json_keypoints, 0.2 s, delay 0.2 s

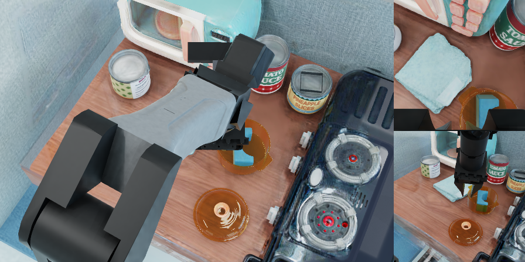R 330 5 46, 35 20 -92, 47 -88 -2, 21. Camera -15 -140 858, 39 20 -90, 46 -89 0
{"arm": {"points": [288.9, -19.1, 155.7, 321.0, 22.8, 46.0, 339.9, -13.2, 45.4]}}

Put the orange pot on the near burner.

{"arm": {"points": [295.9, -18.4, 145.0, 328.8, 24.2, 35.6, 348.6, -13.5, 35.2]}}
